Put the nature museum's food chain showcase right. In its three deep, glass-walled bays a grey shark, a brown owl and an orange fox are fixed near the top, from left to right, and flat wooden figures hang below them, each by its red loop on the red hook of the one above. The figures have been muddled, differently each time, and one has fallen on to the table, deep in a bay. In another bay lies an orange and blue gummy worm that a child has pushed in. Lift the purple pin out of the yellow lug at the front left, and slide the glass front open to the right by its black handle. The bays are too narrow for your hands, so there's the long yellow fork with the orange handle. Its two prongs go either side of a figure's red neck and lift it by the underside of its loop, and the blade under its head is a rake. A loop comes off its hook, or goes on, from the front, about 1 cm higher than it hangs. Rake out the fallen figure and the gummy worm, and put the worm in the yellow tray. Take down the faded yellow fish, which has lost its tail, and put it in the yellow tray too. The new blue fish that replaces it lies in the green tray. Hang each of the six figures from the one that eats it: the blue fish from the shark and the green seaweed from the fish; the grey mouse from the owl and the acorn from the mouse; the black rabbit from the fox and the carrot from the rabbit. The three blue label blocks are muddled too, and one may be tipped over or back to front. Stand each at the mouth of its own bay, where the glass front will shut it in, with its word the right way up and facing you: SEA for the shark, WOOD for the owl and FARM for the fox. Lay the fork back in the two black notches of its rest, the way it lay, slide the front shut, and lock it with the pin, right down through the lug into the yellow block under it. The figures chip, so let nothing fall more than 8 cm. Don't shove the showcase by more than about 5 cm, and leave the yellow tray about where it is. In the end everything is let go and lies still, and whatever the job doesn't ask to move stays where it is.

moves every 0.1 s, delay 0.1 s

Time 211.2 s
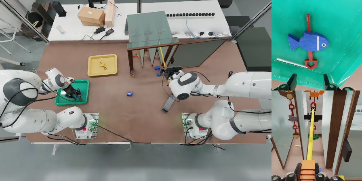C572 R557699366488549586599501513022e647597264 L349753309518590460591500541046e367598270

R502502504
R502502503
R501501503
hold
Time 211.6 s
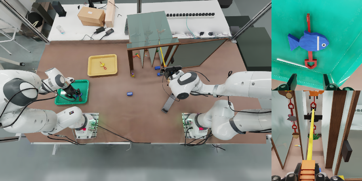C572 R558699366488550586599501513022e646597264 L349753309518590460591500541046e367598270

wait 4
R501500501
R501500503
R500500505
R500500507
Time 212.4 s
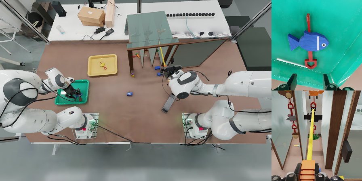C572 R558699367489550586599500513022e646597264 L349753309518590460591500541046e367598270

R499500509
R499500509
R499501510
R498501510
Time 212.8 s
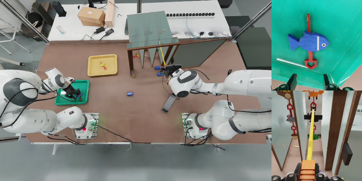C572 R558699369489550586599500513022e645596265 L349753309518590460591500541046e367598270

R498501508
R498501508
R498501508
R498500507
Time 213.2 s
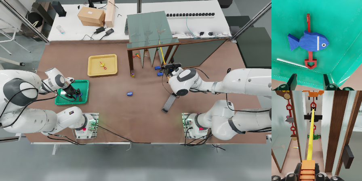C572 R557699372489550586599500513022e643596266 L349753309518590460591500541046e367598270

R499500505
R499500503
hold
hold
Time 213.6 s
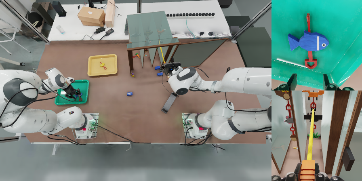C572 R557699373489550586599499513022e642596266 L349753309518590460591500541046e367598270

hold
hold
hold
hold
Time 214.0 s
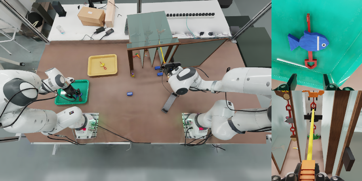C572 R557699373489550586599500513022e642596266 L349753309518590460591500541046e367598270

hold
hold
hold
hold
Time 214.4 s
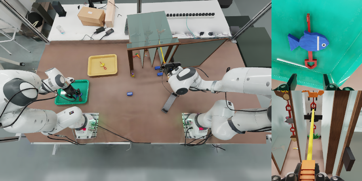C572 R557699373489550586599500513022e641596267 L349753309518590460591500541046e367598270

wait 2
R500502499500501499490
R500504499
R500507499500501498490
R500510499500500497490
R500511500500500497490
R499511500500500497490
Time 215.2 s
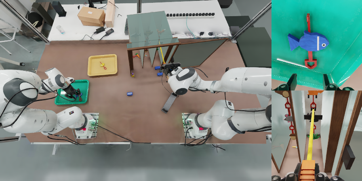C572 R558702373490550586599498513022e640596267 L349753309518590460591500541046e367598270

R499508500
R499506498
R500504496
R501501494500500500490
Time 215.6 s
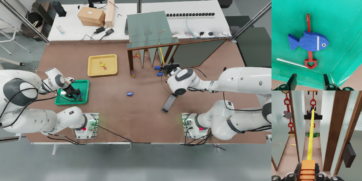C572 R558704374491551586599497513022e638596268 L349753309518590460591500541046e367598270

R501500491
R501499491
R501499491
R502499492
R502499492
R502499492
R503499492
R504499493
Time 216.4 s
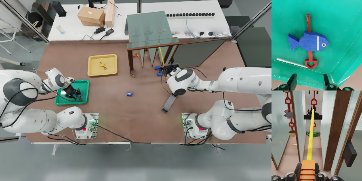C572 R557704373490551585599497513022e637596268 L349753309518590460591500541046e367598270

R504498495
R504497495
R503497496
R502497498
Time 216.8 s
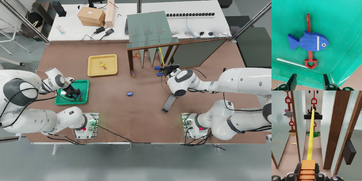C572 R558705371490551586599497513022e638596267 L349753309518590460591500541046e367598270

R502498500
hold
hold
hold
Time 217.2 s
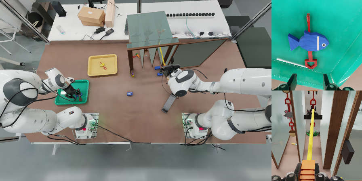C572 R558704371490551586599497513022e640596267 L349753309518590460591500541046e367598270

hold
hold
hold
hold
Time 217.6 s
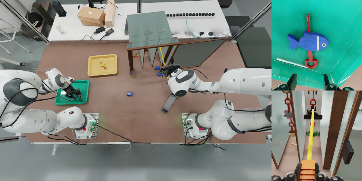C572 R558704371490551586599497513022e640596267 L349753309518590460591500541046e367598270

hold
hold
hold
hold
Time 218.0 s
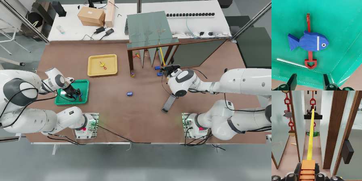C572 R558704371490551586599497513022e640596267 L349753309518590460591500541046e367598270

hold
hold
hold
hold
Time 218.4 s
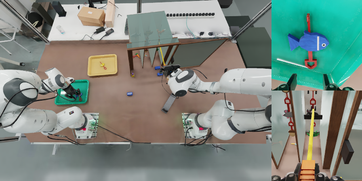C572 R558704371490551586599497513022e640596267 L349753309518590460591500541046e367598270

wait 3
L500502500
L500503500
L500508500
L500513500
L500518500
L500520500
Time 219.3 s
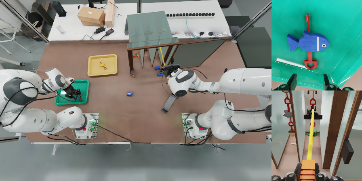C572 R558704371490551586599497513022e640596267 L349754309518590460591500541046e366598271

L499518499
L499516499
L498514500
L497512501
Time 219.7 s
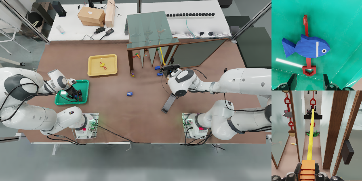C572 R558704371491551586599497513022e639596267 L350759309518590460591500541046e364600276

L497511501
L497511501
L497508501
L497506501
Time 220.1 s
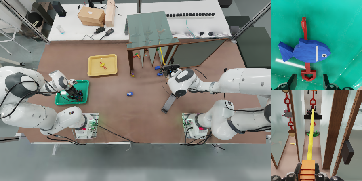C572 R558704372491551586599496513022e639596267 L350762309519590460591499541046e362601279

L496504501
L496503501
L496502500
L496502500
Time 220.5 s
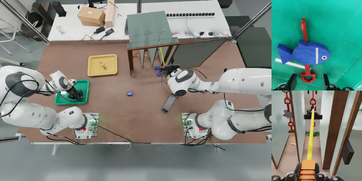C572 R558704372491551586599496513022e639596267 L350762309518590460591500541046e361601280

L498502500
hold
hold
hold
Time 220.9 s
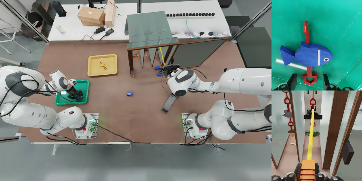C572 R558704372491551586599496513022e639596267 L349763309518590460591500541046e361601280

hold
L500500499500501500460
L500499499500501500460
L500499499500500500460
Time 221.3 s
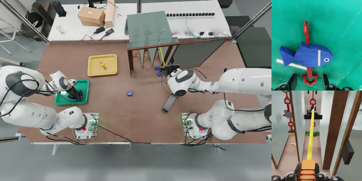C572 R558704372491551586599496513022e639596267 L349763309517590460591500541036e361601280

L501499499500500500472
L501499499500500500475
L501499499500500500475
L501499499500500500475
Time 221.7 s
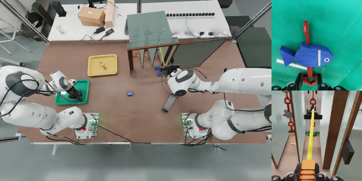C572 R558704371491551586599497513022e639596267 L349763309517590460591500540025e362601279

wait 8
L500495500
L500490500
L500481501500498500490
L500472502500497500490
L499472506500490500490
L498475511501483500490
L499481515501477499490
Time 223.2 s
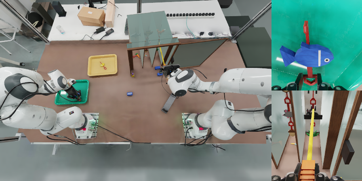C572 R558704371491551586599497513022e639596267 L348759309518590460590502544025e363600276

L499487518501474498490
L499490520501473497490
L498492521501472497490
L497493522500472497490
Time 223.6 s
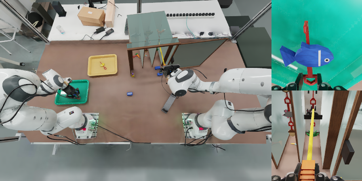C572 R558704371491551586599497513022e639596267 L348756313526591467576502565025e364599273

L496493522500471497490
L495494522500471497490
L495496522501471497490
L495497523501471497490
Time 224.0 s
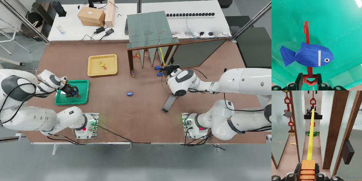C572 R558704372491551586599497513022e639596267 L347754318535591476553502585025e363599273

L494498523501471497490
L493499524501471498490
L492500525501471498490
L491500525502471498490
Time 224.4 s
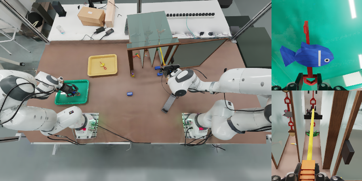C572 R558704372491551586599497513022e639596267 L347753323541590487527502596025e362599272

L490501525502471499490
L490501524502471499490
L490502522501471499490
L491504520501471499490
